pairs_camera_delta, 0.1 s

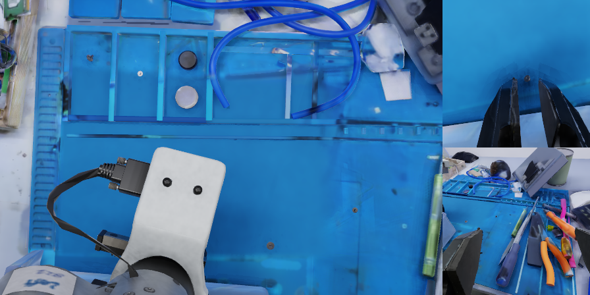R 215 195 357, -24 -92 30, 97 -24 3, 80. L -35 76 477, 7 -18 98, 97 25 -2, 17. Camera 497, -2 -1 -100

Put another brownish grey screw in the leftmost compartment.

L: position x=+0 y=+0 z=+3 rotation rx=+0.1 ry=-0.4 rz=-0.1 grip=+1
